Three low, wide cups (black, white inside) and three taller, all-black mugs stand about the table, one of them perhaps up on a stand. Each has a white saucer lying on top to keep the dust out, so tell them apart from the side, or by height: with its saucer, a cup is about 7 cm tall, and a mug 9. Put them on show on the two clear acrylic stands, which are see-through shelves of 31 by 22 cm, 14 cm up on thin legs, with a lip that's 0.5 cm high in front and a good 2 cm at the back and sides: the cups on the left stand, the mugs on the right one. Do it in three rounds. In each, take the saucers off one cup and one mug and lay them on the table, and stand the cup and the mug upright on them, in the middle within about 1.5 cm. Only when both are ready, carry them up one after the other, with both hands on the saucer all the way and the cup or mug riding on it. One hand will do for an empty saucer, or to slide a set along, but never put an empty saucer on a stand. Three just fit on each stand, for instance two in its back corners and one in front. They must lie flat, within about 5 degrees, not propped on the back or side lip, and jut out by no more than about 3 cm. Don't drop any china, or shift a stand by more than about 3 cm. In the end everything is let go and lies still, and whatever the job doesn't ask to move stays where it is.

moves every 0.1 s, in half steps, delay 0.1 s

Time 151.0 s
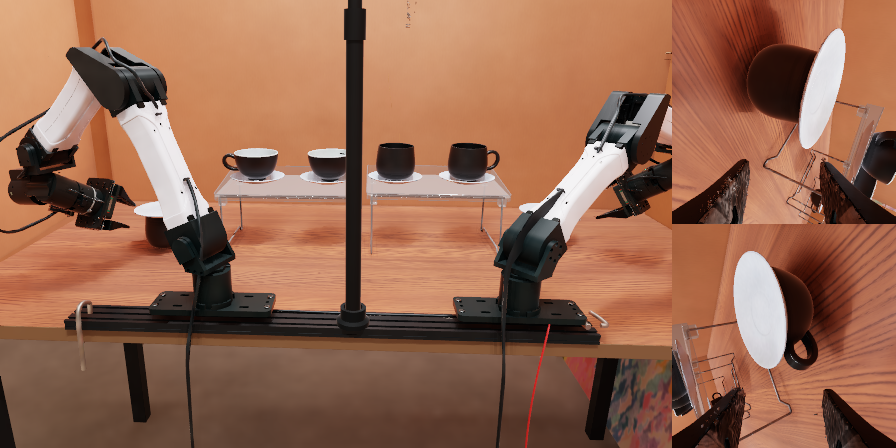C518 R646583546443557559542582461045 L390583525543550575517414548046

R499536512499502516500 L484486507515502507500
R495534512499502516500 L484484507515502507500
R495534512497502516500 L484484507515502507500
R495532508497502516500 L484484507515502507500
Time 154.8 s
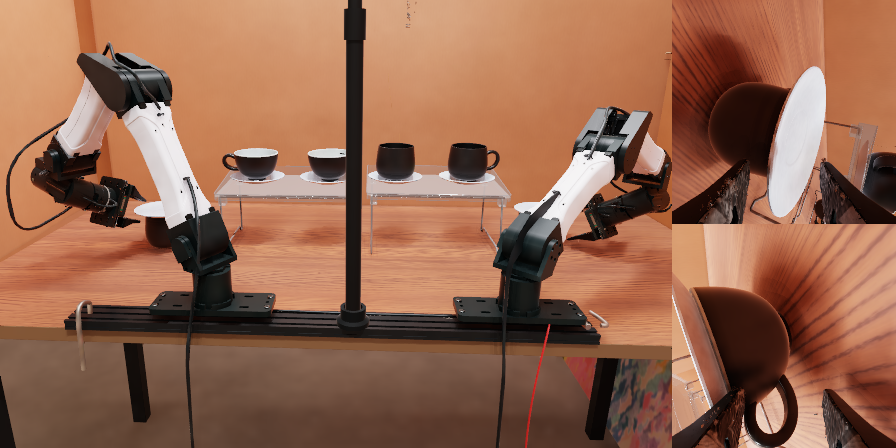C518 R637600558438553558532584456045 L390584541541545579521410539046

R503444510509498491500 L524518496493500492500
R503444510509498491500 L524518496493500492500
R503444512511498491500 L522518496493502492500
R505448512511498491500 L518516497494502494500
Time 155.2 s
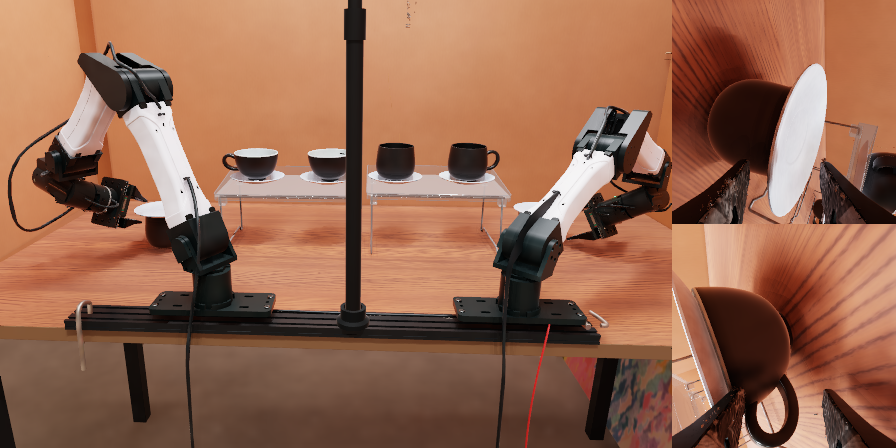C518 R637599559438553558532584457045 L392585540542545579520410540046

R505458508508500493500 L510512497
R504476506506500496500 L508510495
R502494502 L504508498
L502504498
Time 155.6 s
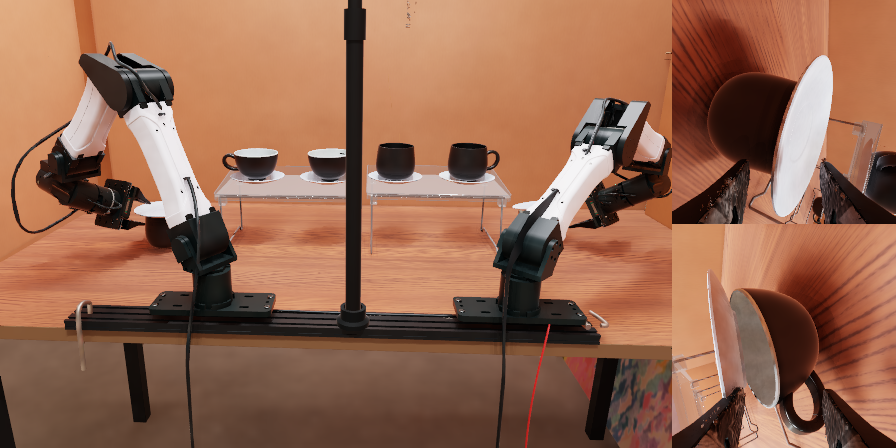C518 R637593560440553560536584460045 L393586540543545578519411541046

L502504500
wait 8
R500508500
R500512498
R500516498
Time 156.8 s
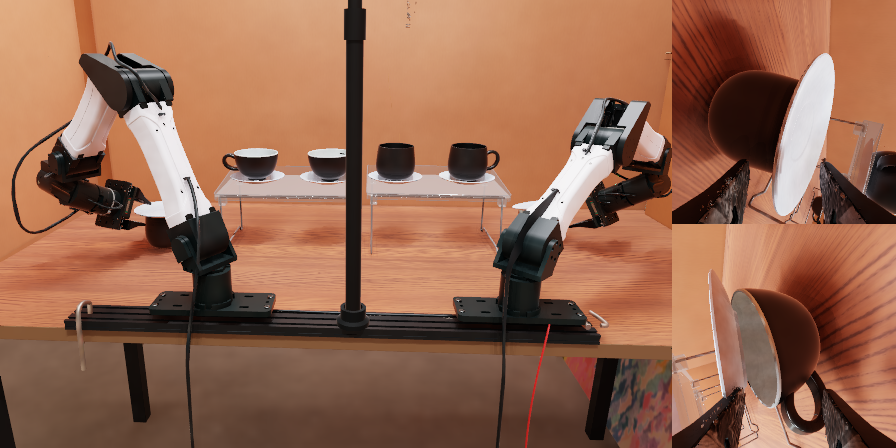C518 R637593560440553560536585460045 L393586540543546578519411542046

R500520496
R498524496
R498528494
R499532492
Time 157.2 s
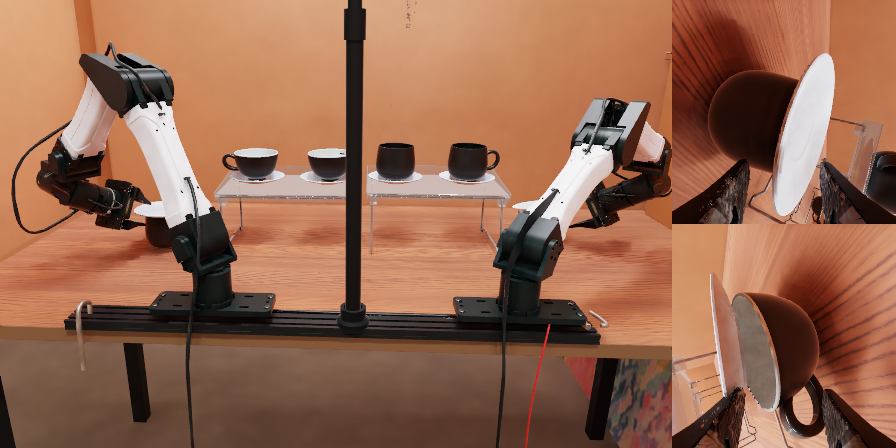C518 R638593560441553561537585461045 L393586540543546578519411542046

R499532490496500504500
R503534486496500504500
R507536483496500504500
R511536479494500504500
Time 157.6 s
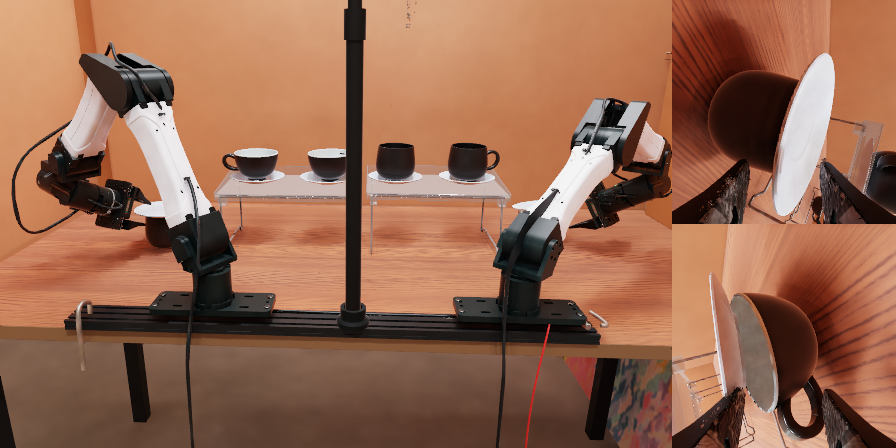C518 R638593560441553561537585462045 L393586540543546578519411542046

R510538477494500506500
R520536475494502504500
R528534472
R530522472
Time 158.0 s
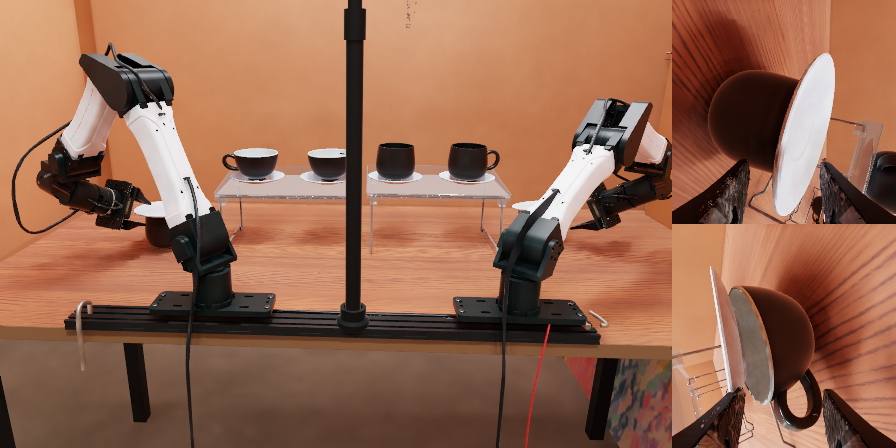C518 R638593558440553560537585462045 L393586540543546578519411542046

R530514474498500502505
R527504478498500502508
R527502480498500500505
R521514483
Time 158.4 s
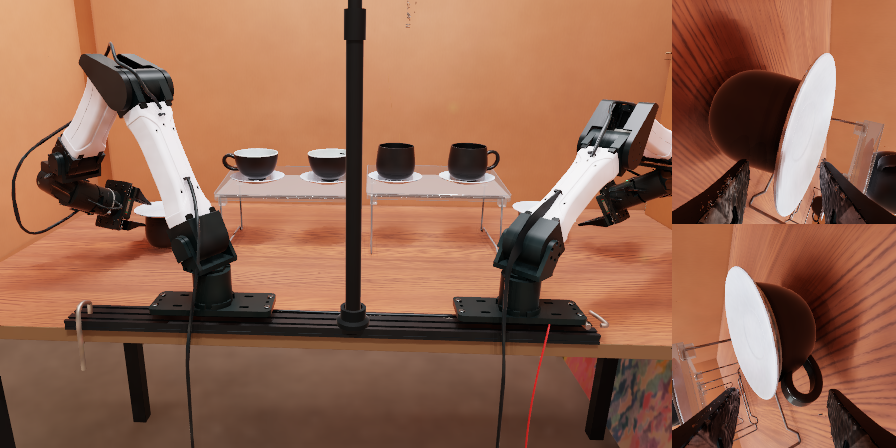C518 R641589556440552560536585462051 L393586540543546578519411542046

R517528487
R513538487494502502500
R511538489492502505500
R511538487492502505500
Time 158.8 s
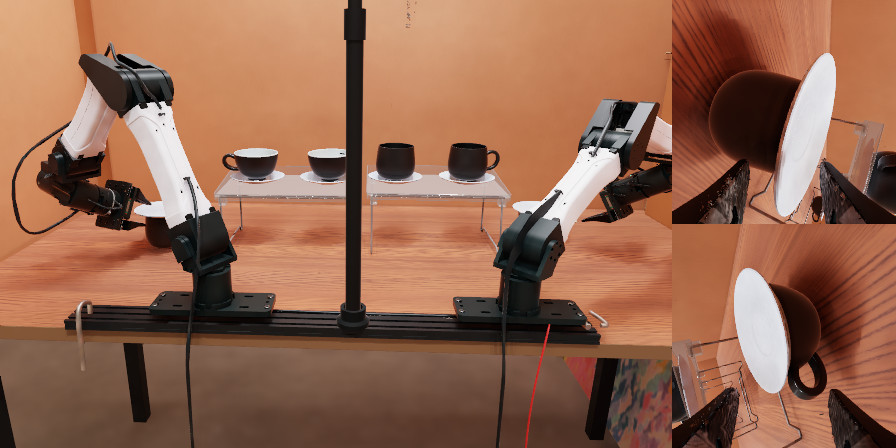C518 R642587555440552561538585464052 L393586540543546578519411542046

R511538489492502505500
R511534489494502502500
R507524491
R504510496
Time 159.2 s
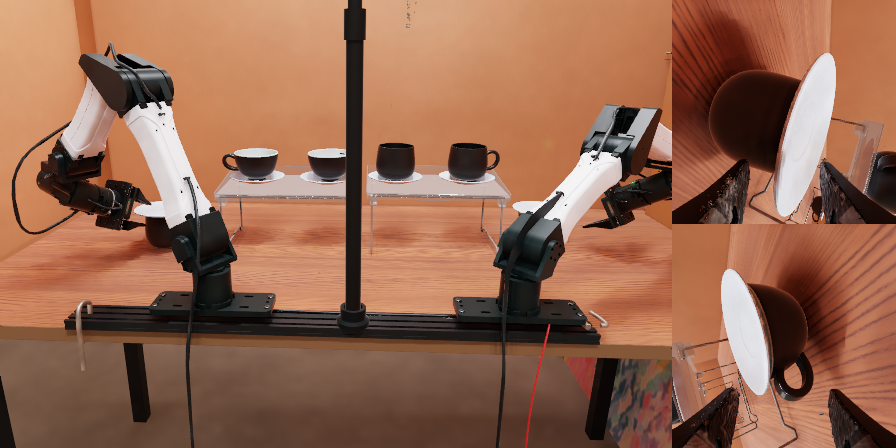C518 R643590554440552560535585462052 L393586540543546578519411542046

R500504498
hold
hold
hold
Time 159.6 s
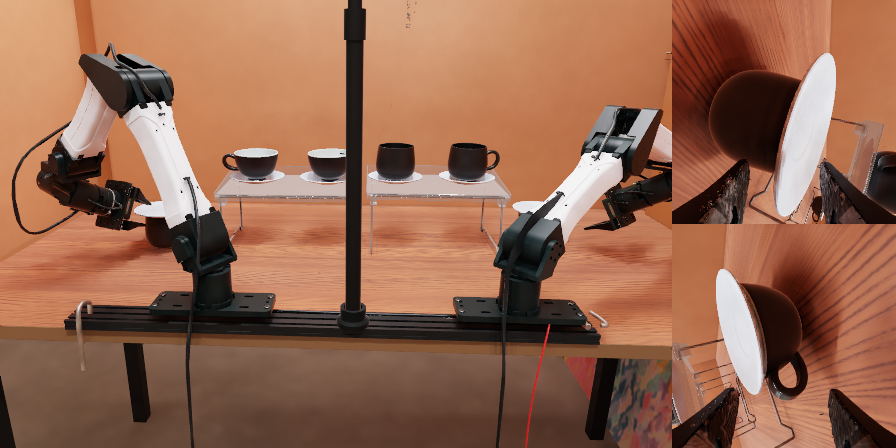C518 R643591554440553560536585461052 L393586540543546578519411542046

R494500504
R489498509
R483498515
R479498517
R471494522
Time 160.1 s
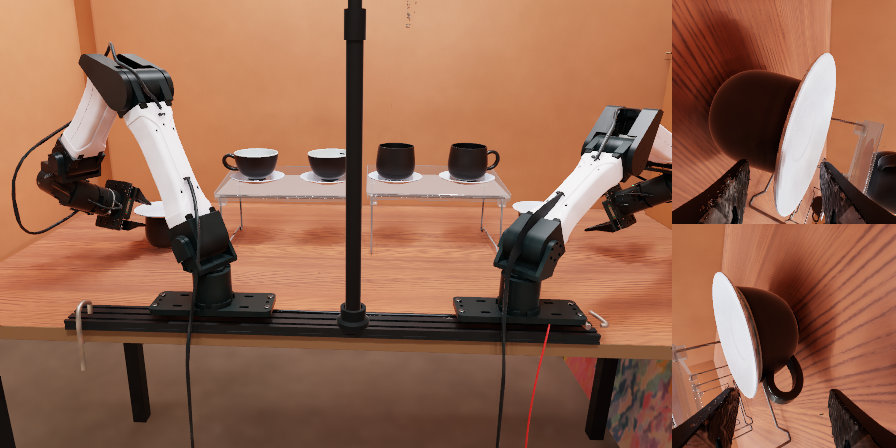C518 R644592554441553560537585461052 L393586540543546578519411542046

R466488526
R466482526
R468476526
R472468526
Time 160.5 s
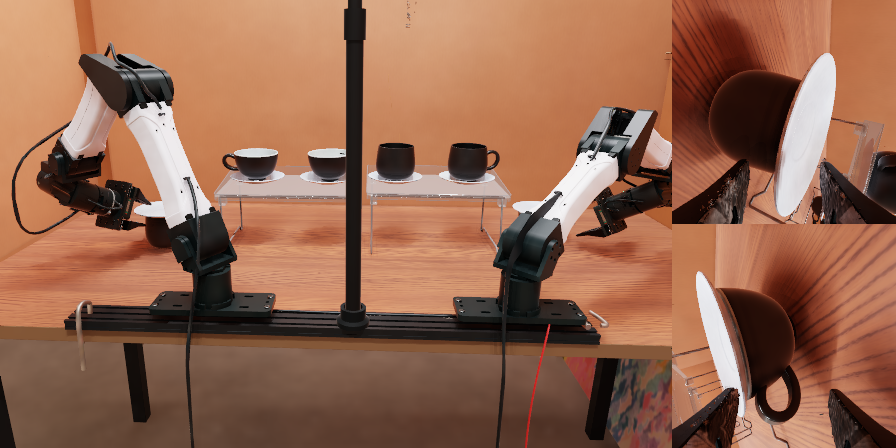C518 R640597557440553559536584460052 L393586540543546578519411542046

R474462524
R477458522
R475458522
R475460522
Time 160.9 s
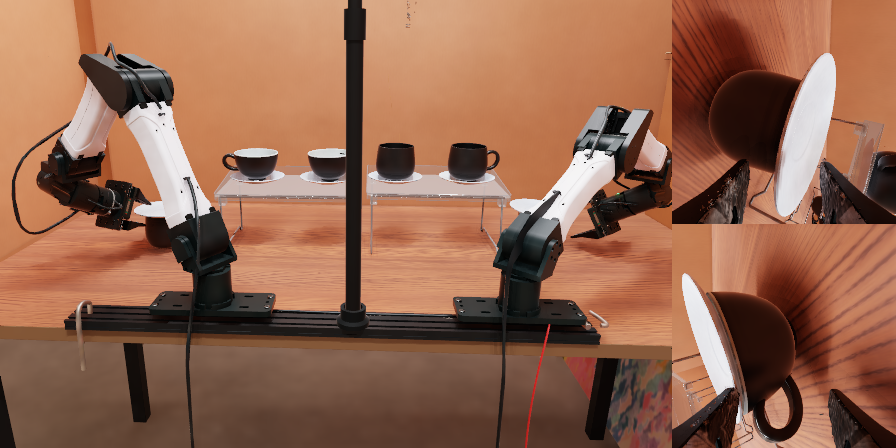C518 R638598559440554559535584459052 L393586540543546578519411542046

R477460520
R475462520502500500496
R475464520
R477464518
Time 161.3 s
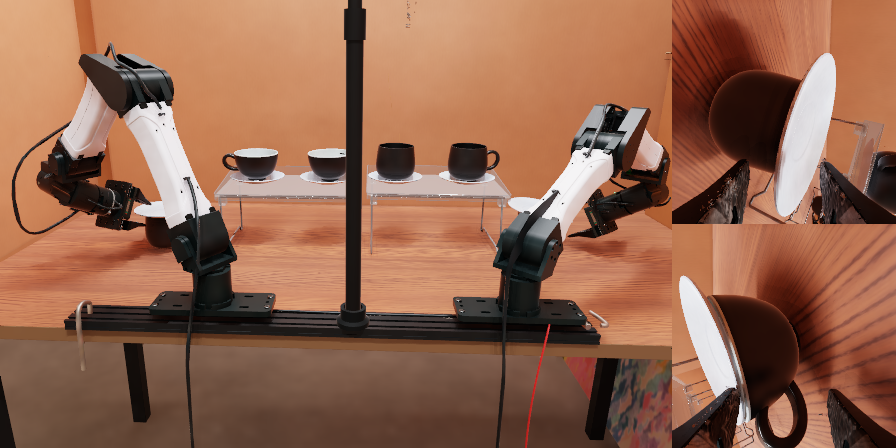C518 R637598561440554559535584459050 L393586540543546578519411542046

R479462513
R483462511
R485462511
R485462511
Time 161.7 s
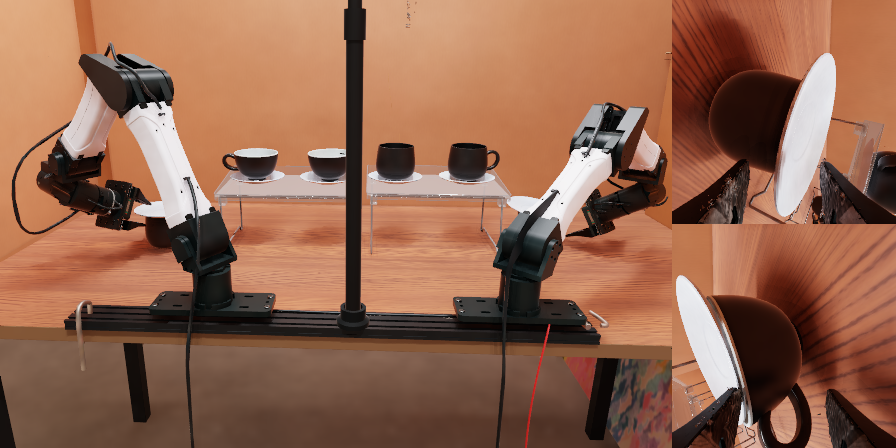C518 R636598561440554559534584458049 L393586540543546578519411542046

R485462511
R489464511
R496474506
R502488502
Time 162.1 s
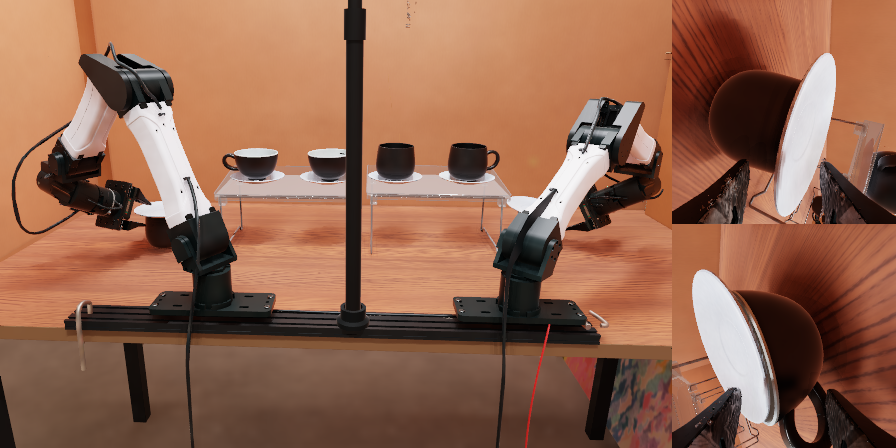C518 R634594563440554559535584459049 L393586540543546578519411542046

hold
hold
hold
hold
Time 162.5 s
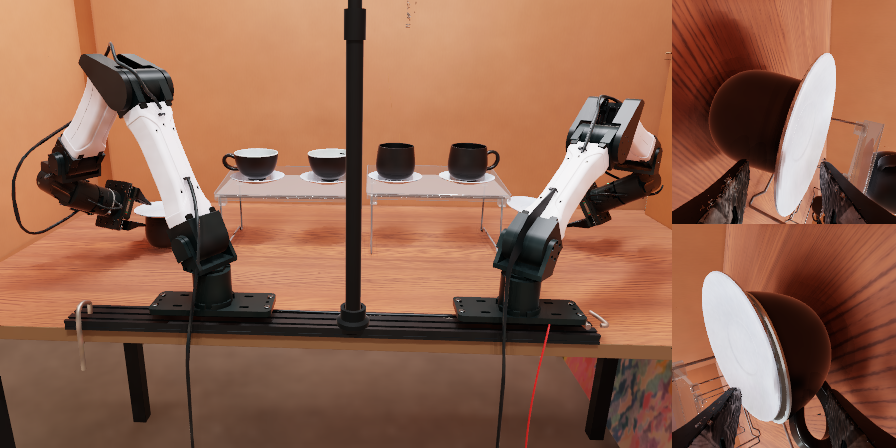C518 R634593563440554559535584460049 L393586540543546578519411542046

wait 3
R498508502500500502506
R494514504500500500506
R492520507
R488520507
R488514507
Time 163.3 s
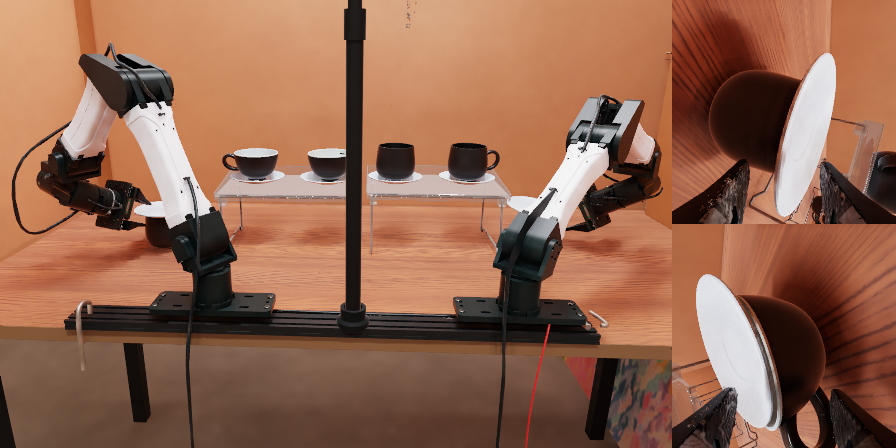C518 R634595563441553561536585460054 L393586540543546578519411542046

R485514509
R483516511
R483514509
R482516507
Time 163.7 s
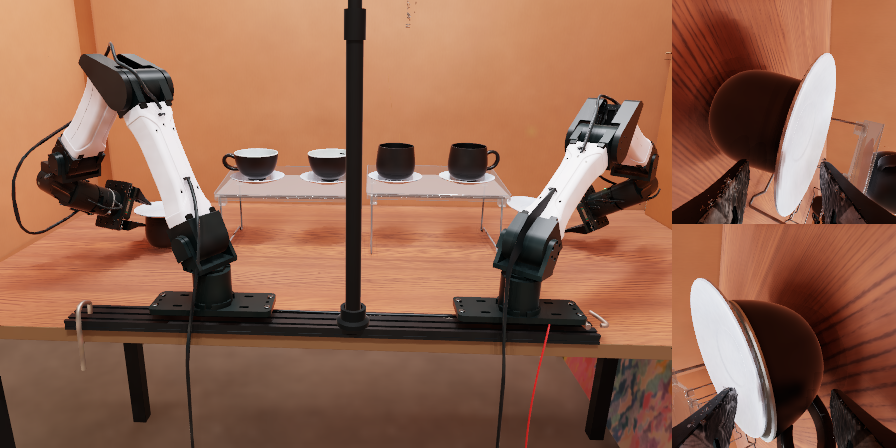C518 R634597564441553561536585461054 L393586540543546578519411542046

R484516507
R488512507
R488508505
R490508505
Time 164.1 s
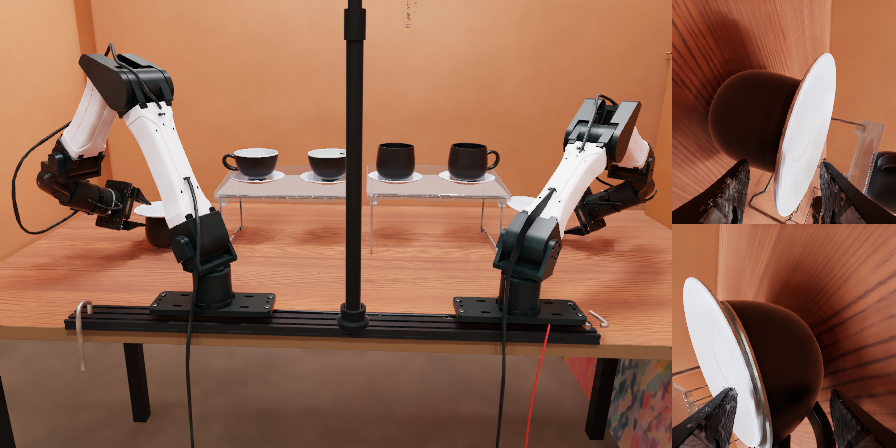C518 R633598565441553561535585460054 L393586540543546578519411542046

R490508503
R490508503
R490508503
R492506503
R496506502
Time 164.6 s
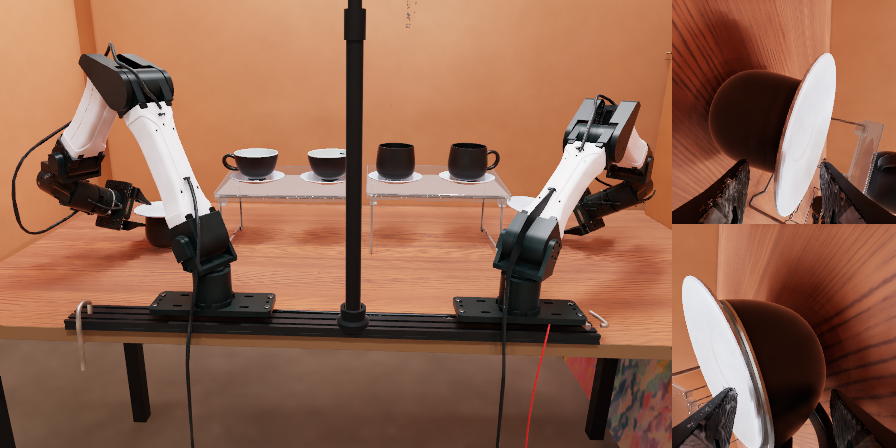C518 R632598565441553560535585460054 L393586540543546578519411542046

R500506500
R500506500
R500506500
R502506500
R502506500
R500506500
R502506500
R502504500
R500504500
R500504500
R502508498498500498500
R504512498496500496500
R504516498494498494500
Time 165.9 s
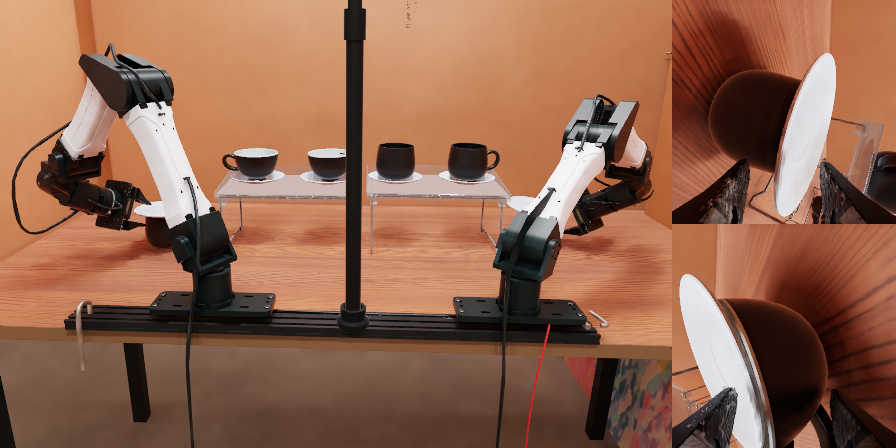C518 R632598565441554560536584460054 L393586540543546578519411542046

R504518496493498492500
R504514498496498494500
R504512498496500496500
R506512494496500496500
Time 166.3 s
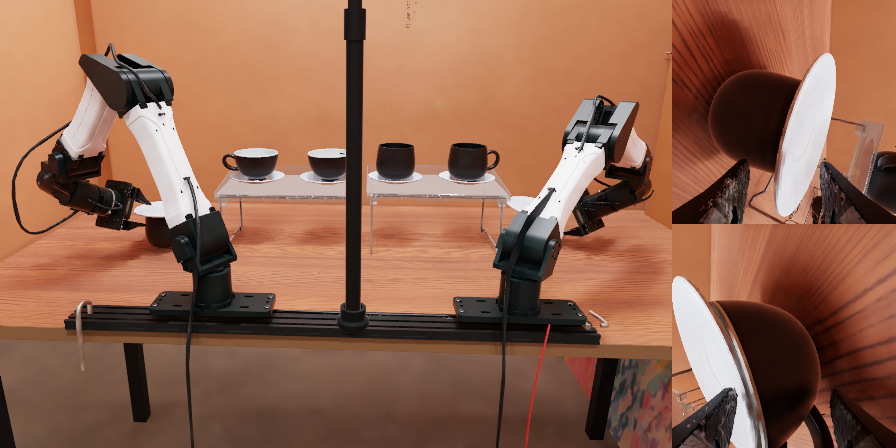C518 R632599565441556559537583458054 L393586540543546578519411542046

R509512489494502498500
R511512485492502501500
R517510481494504500500
R521510481494504500500
R521508481496506502500
R523506480496506502500
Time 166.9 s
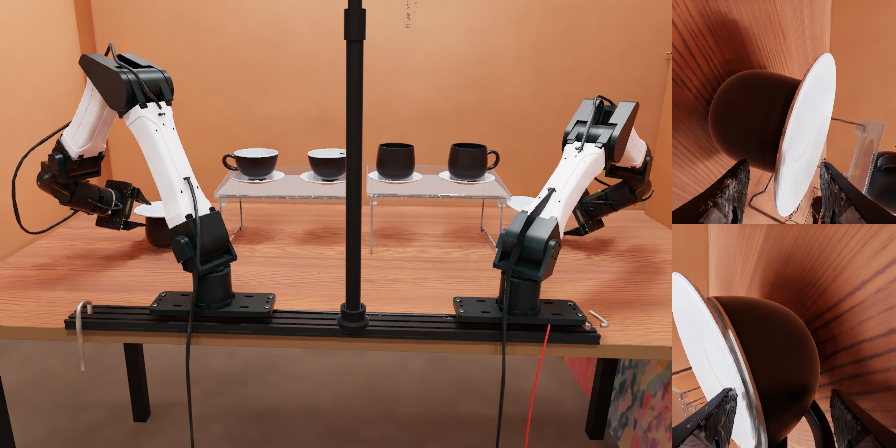C518 R632599564441556558536583457054 L393586540543546578519411542046

R525506478498506504500
R523506480498506502500
R521506485
R515508487
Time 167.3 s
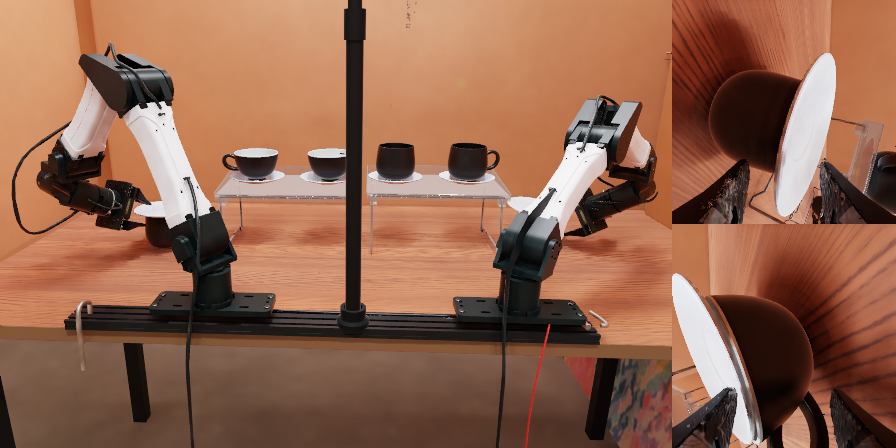C518 R633599563441555559534583456054 L393586540543546578519411542046

R513508487
R513508487
R513508487
R511508487
R507508489
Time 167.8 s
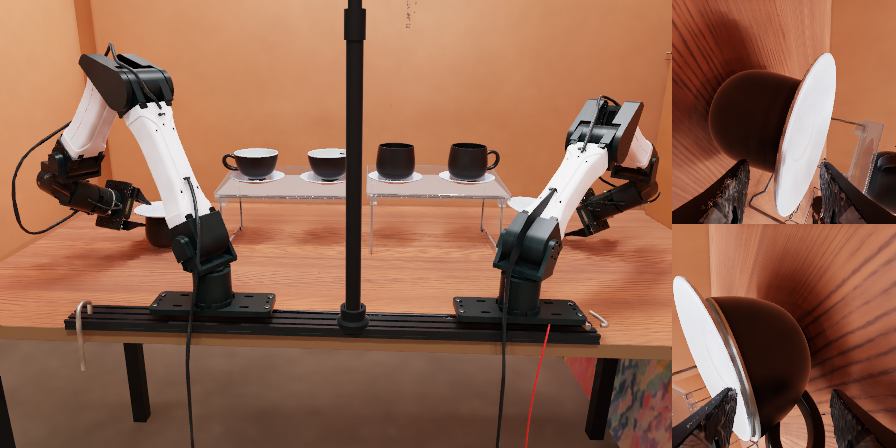C518 R634598563441555559533583456054 L393586540543546578519411542046

R503508492
R500510494
R498510496
R498508496
R498508496
R498508496
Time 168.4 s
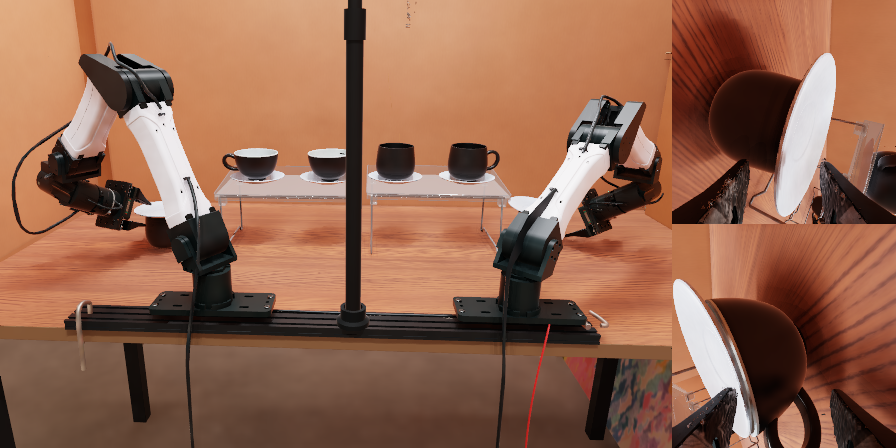C518 R635598562442555560533583456054 L393586540543546578519411542046

R498508498
R498506498
R498506498
R498506498
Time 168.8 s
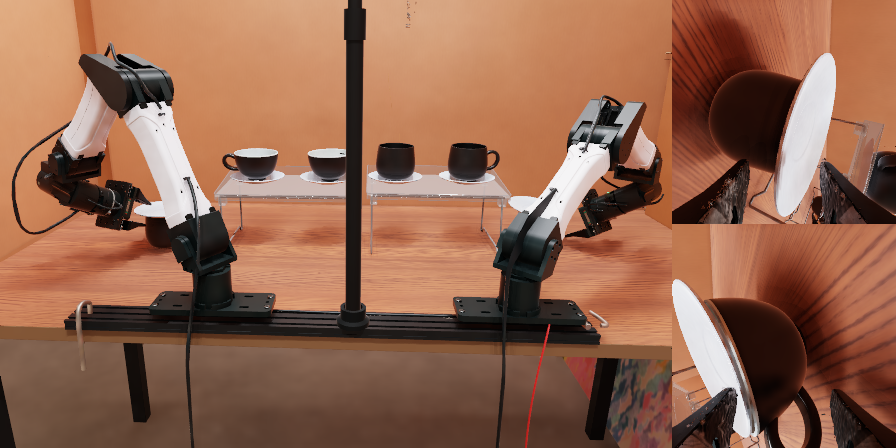C518 R635598562441554560532584456054 L393586540543546578519411542046

R500506498
R498506498
R500506500
R500506498
R500504498
R500504500
R500504500
R500504500
R502472498
R504440496
R508408501499504492500
R517378513507510483500
R517346519511516479500
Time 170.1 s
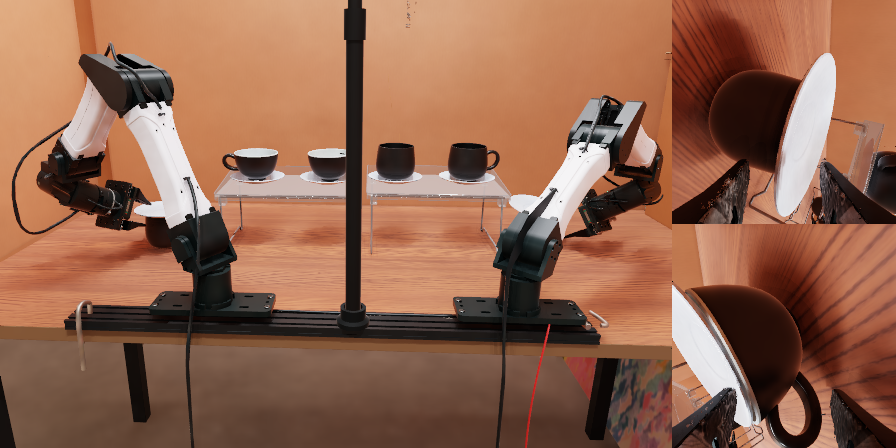C518 R634598559441559555531580448054 L393586540543546578519411542046

R509352521515514487500
R504342524517514489500
R481372545511520491490
R461390569508528493490
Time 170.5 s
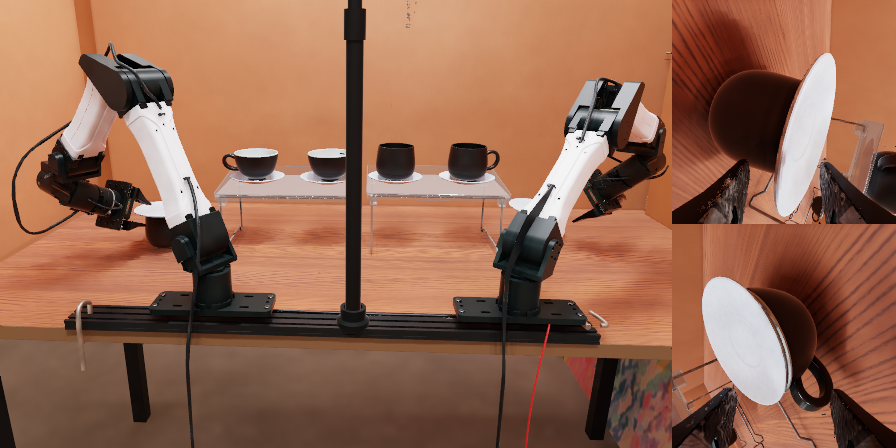C518 R638588558452567556536574443052 L393586540543546578519411542046

R438398582502534496484
R426402583498538502489
R431408581496542504485
R441410578496544502489
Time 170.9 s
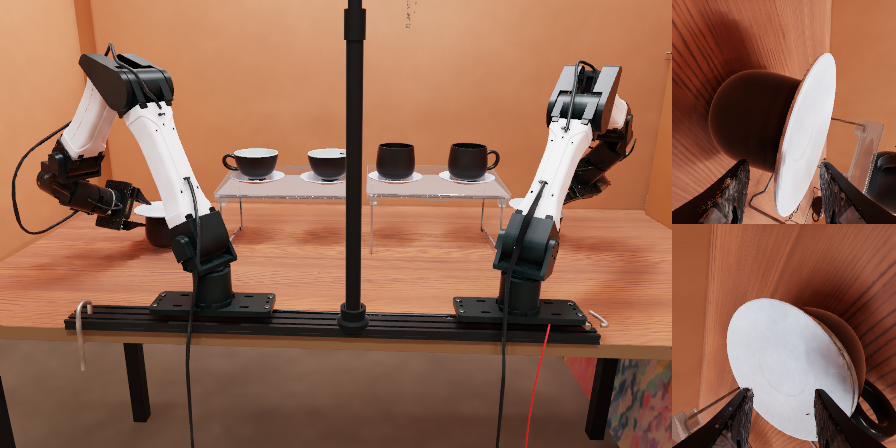C518 R631584570467575558534567433032 L393586540543546578519411542047

R443410576496544502484
R445404580500544498489
R452398590506540496490
R454408589508536497494
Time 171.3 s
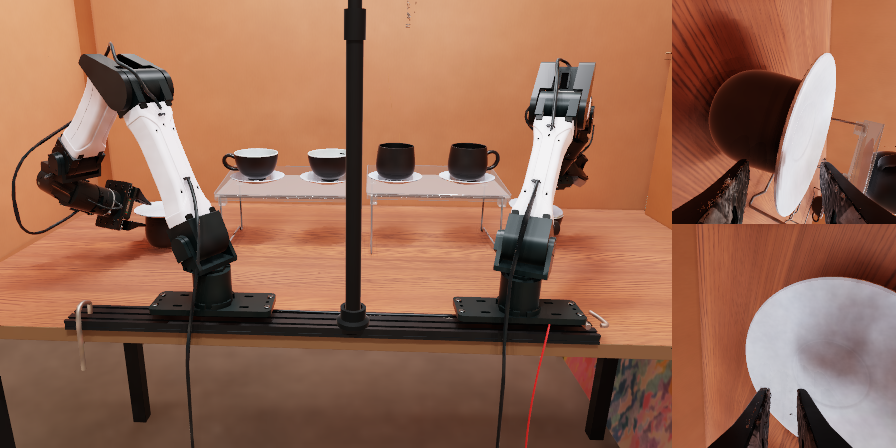C518 R622584579482583553522556420012 L393586540543546578519411542047

R455438581506532502500
R455472573504528506500
R462494559503520508500
R467496548505516510500
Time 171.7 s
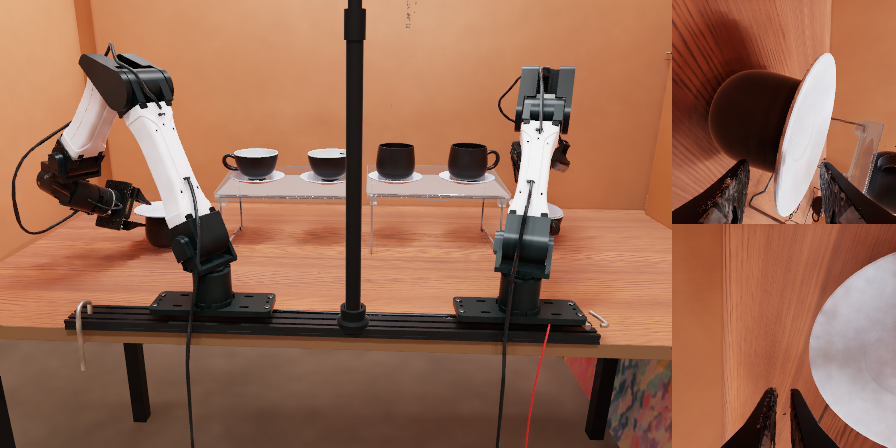C518 R617581589495586551513552415006 L393586540543546578519411542047

R477492538509510509500
R480488531513506509500
R478480530515502509500
R474484524513500509500
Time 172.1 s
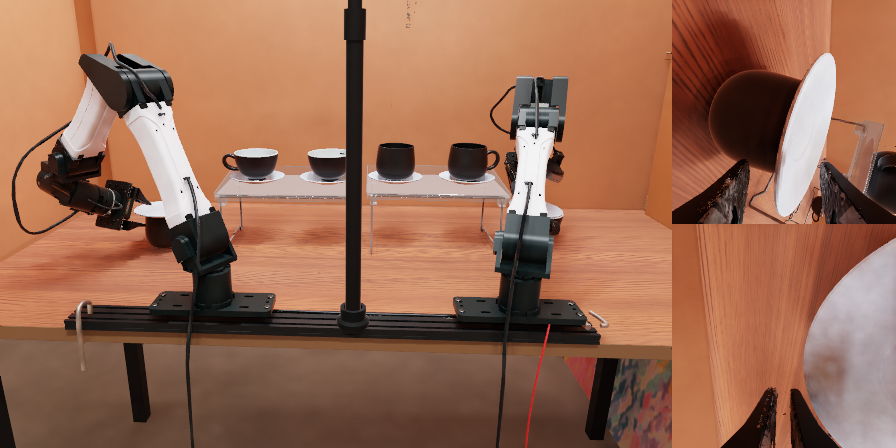C518 R617588591499587549507549413006 L393586540543546578519411542047

R469492520509498511500
R469492520511496511500
R469488522511496511500
R469488520511494513500
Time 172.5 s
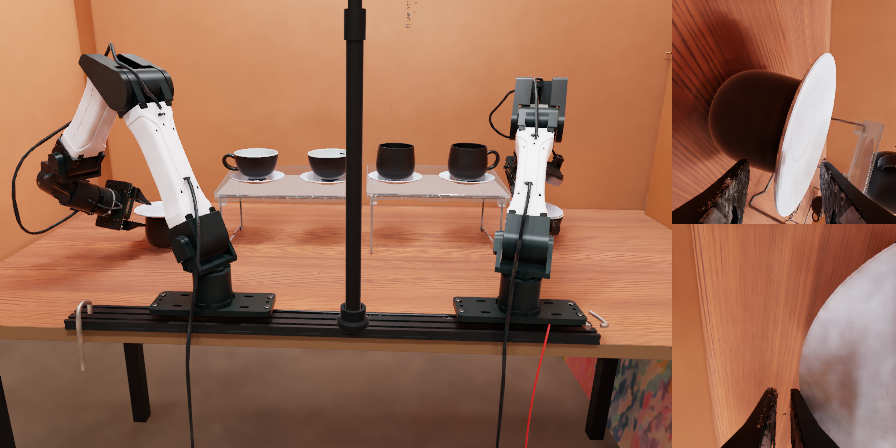C518 R617590591501587549506548413006 L393586540543546578519411542047

R469490520511494513500
R467494518511494513500
R467496516509494513500
R467488518509494513500
